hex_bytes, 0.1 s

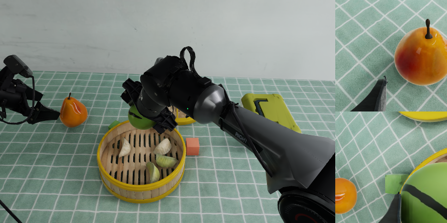R -44 397 434, -22 82 52, 74 49 -46, 72. L -314 425 488, 52 70 48, 69 -2 -72, 99. Camera 530, 2 67 74, 100 -2 0

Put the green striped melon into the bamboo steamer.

7E980881B7F380E81456E800800800800800800000
